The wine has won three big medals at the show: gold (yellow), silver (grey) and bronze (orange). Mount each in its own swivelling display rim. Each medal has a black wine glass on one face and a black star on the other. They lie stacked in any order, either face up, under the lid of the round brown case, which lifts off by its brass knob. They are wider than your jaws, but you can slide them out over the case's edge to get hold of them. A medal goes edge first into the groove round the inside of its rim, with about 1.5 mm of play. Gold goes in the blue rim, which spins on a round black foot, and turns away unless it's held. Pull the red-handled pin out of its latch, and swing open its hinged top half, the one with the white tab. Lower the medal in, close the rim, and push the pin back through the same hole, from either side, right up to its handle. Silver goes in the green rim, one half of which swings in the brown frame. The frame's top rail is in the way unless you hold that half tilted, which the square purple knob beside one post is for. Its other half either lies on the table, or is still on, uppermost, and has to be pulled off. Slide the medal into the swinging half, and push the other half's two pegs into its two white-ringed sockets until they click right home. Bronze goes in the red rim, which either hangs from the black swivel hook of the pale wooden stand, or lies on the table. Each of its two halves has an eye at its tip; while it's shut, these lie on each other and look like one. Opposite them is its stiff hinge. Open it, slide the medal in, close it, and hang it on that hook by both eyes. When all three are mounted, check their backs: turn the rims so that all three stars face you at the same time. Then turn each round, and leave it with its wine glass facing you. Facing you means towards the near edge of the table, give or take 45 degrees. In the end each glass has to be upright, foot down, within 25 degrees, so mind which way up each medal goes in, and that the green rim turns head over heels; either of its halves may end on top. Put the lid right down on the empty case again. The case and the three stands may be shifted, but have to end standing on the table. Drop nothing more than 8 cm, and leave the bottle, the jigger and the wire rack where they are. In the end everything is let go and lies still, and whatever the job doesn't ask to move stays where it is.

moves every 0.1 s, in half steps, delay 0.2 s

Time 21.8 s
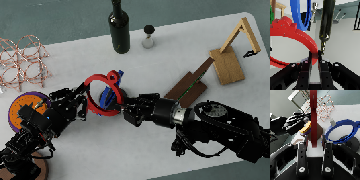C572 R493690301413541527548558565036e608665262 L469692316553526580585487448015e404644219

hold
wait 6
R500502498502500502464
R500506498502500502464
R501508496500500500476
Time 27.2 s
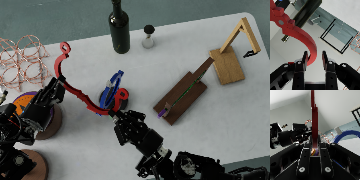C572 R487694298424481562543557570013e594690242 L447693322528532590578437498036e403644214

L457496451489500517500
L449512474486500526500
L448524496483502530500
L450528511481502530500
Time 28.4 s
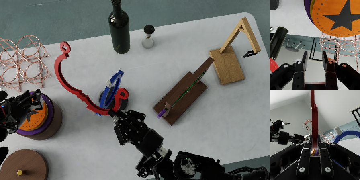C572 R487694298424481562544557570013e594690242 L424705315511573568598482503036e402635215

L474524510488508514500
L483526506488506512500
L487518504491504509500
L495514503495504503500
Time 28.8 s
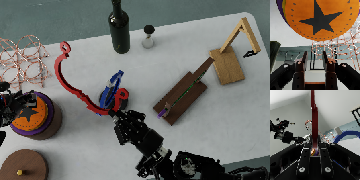C572 R487694298424481562544557570013e594690242 L417711317504582558600496498036e405635222

L498514502
L500516502
L498518500
L498516500
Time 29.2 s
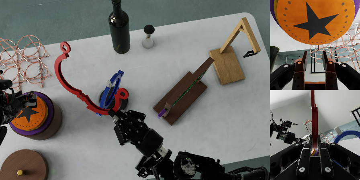C572 R487694298424481562544557570013e594690242 L416714317503583555600498496036e406636224

L498516500
L500510502
L500504500
hold
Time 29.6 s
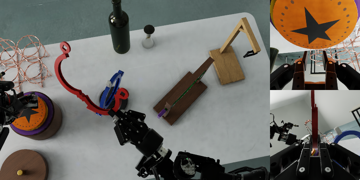C572 R487694298424481562544557570013e594690242 L416717317503584555600498496036e406637225

hold
L498504500500500502500
L498508500
L500510500
L498508500
L498506500
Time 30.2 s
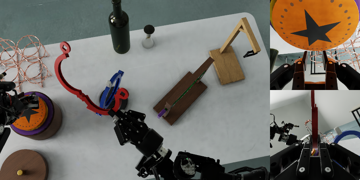C572 R487694298424481562544557570013e594690242 L416718317503584555600499496036e406638225

L498506500
L500506500
L500506500
L500508500
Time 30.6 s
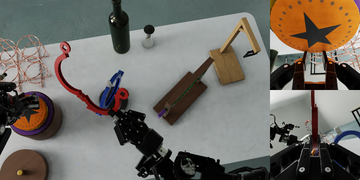C572 R487694298424481562544557570013e594690242 L416719317503584555600499496036e407638225

L500500500
L500500500
hold
hold
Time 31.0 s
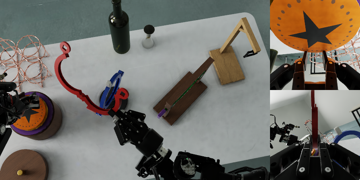C572 R487694298424481562544557570013e594690242 L416719317503583555600499496036e407639226

hold
L501500508
L501498518
L503500523
L503502523
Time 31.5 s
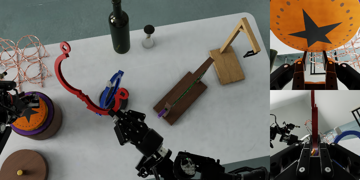C572 R487694298424481562544557570013e594690242 L416719318503584555600499496036e407639227

L502506512
L501508504
L500504502
hold
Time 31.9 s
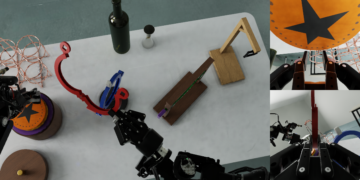C572 R487694298424481562544557570013e594690242 L416720322503584555600499496036e409640229

L500500488
L500500474
L493500465
L491498464
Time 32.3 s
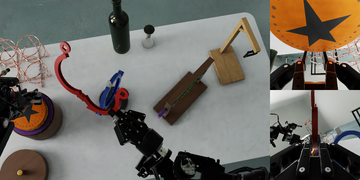C572 R487694298424481562544557570013e594690242 L417721320503584554600499495036e408640228

L493498469
L494498475
L495498479
L496498487
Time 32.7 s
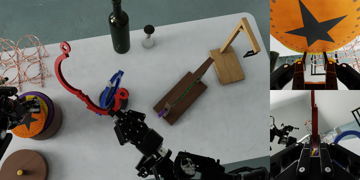C572 R487694298424481562544557570013e594690242 L416721314503584554600499495036e406638223

L496498489
L496498489
L494500485
L494500485
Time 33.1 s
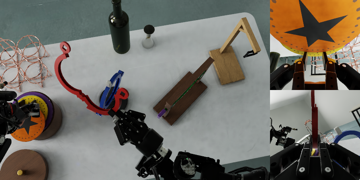C572 R487694298424481562544557570013e594690242 L416721311503584554600499495036e404637221

L496500487
L495498493
L496500497
hold
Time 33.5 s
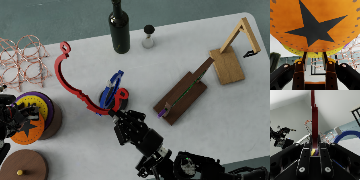C572 R487694298424481562544557570013e594690242 L416721309503584555600499495036e404637219

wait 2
R514492502514502490490 L505478509506496499500
R526482504529504482490 L511458520511492496500
R536480505534506479490 L531464539522488491500
R538480506531506480490 L544482547532486489500
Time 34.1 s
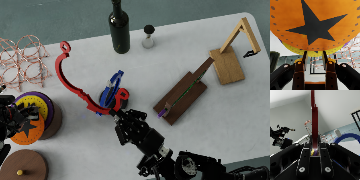C572 R488692298424480562547550573013e595690243 L416719309503583556600498498036e403637218

R538480506531506480490 L557502537531486482500
R540482506534508479490 L560506531527484480500
R540484506534508479490 L559506527528484478500
R540484506532508478490 L561506523528486478500
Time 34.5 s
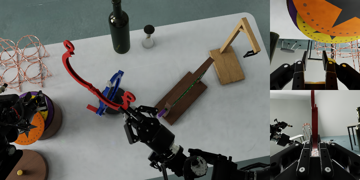C572 R496687299424476560555524580013e602686244 L424714318502568573599489508036e404641219

R539482508532508478490 L556508515526486476500
R539482508532508478490 L559506513524486473500
R539484508532510478490 L556506506523486471500
R539484508534510479490 L554502502523488471500
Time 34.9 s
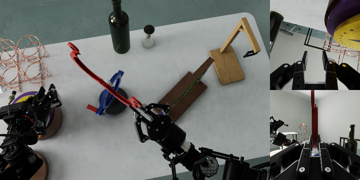C572 R503683300423473558561496579013e609682245 L434714323502551586594470516036e406649220

R539484508532508478490 L551502496521488469500
R539488510532508478490e528494476 L550500493521488469500
R537486510532510478490e525498471 L547500485519490466500
R538496506530512478490 L543500480517490464500
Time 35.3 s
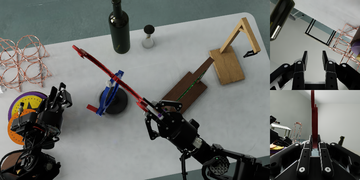C572 R510679301422470555563468571013e615678244 L442713323502535594584449518036e409659219

R534492503530510478490 L534498473516490464500e523566453
R535490507530510478490 L533498469514490464500e525568441
R533490507532508478490e520496477 L527506455510492461500
R531492507532508478490e516500472 L525502451512492461500
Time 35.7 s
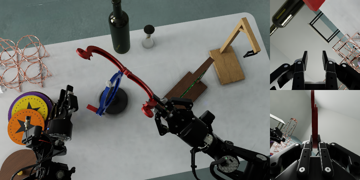C572 R517676302421470554560444557013e619677240 L449711319501522598568428515036e413670214

R529498506529510480490 L512496447512492463500
R528496504530510478490 L509498441508494461500e525536415
R527494506530510478490 L496498433506494462500e523528400
R525494506529508480490e509500479 L489506424502494462500
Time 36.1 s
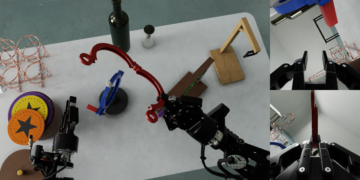C572 R522673303420469551553424538013e623675237 L453710310501513599545411511036e416678202

R518498505518506487490e502512476 L490506448502496476500
R514504502514506490490 L481502453501498482500
R509502497518506489490 L472500443502498476500e511488425
R514496504520506487490 L463504434500496476500e513480415
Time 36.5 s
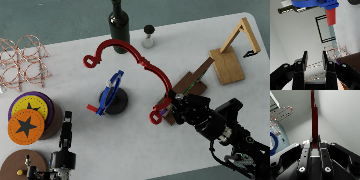C572 R526672304418470549545413520013e625674234 L451710298501510600524403509036e419680185

R514498504520506487490 L457514433497496479500
R514496504520506487490e499510482 L454512441498498484500
R512496504520506487490e497514477 L448512444498498488500
R508502501511504494490 L463510462497500493500
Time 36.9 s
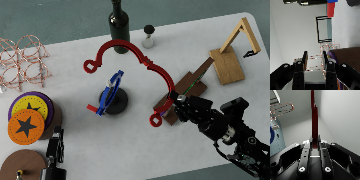C572 R528671304417470547537407505013e626674234 L444710286501509600507401509036e420676173

R506502499511504494490 L458512467497500495500
R508498501518506490490 L446512466e507480467
R510496501520506487490 L435520460496500497500e511482465
R510498503513504492490e496512483 L458518471
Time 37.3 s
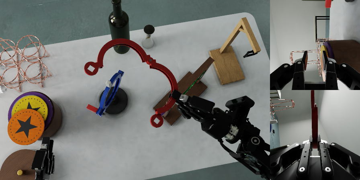C572 R529670304417470546530405493013e625675231 L435712278501509600501400509036e418669167

R506500503e491518480 L454520481
R502506500 L441520487502502502500
R500504498 L431524488e510512498
L451514493e522518491
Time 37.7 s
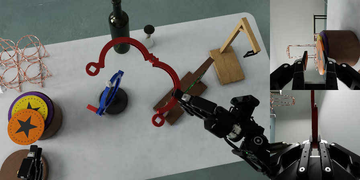C572 R531669304416470546526405485013e625677229 L425716273502511599498401511036e419667163

Re492514489 L469518507
Re490516486 L478516523502500500500
L479508529
L484506524e521532511
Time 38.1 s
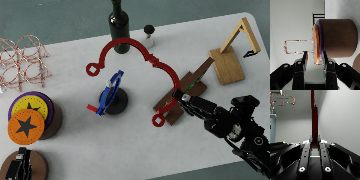C572 R531669304416471546525404485013e624678228 L416720273502511599500401511036e421670163

L493502521e526532504
L497502518
Re490514488 L502502516
Re488516486 L500500516
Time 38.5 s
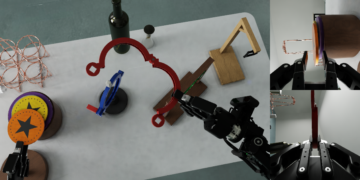C572 R531669304416470546526404485013e624679228 L414721277503510599501401510036e423675166

L502500516e517520507
L502502516e521522505
L500500512
L501500506
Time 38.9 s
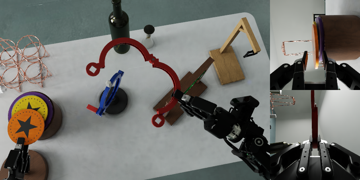C572 R531669304416470546526404485013e623680226 L414721280503510599501401510036e425677167

hold
hold
hold
hold
